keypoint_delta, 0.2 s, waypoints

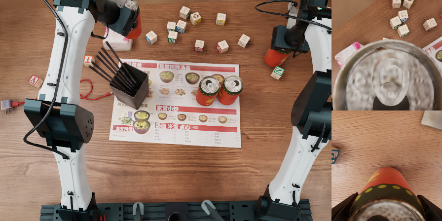R 385 796 494, 5 95 30, 99 0 -14, 64. L -109 656 489, 31 85 42, 82 -1 -58, 63. Camera 888, 0 95 32, 100 0 0

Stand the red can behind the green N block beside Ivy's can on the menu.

R499511497510503489483504494 L550508480501499464556498481
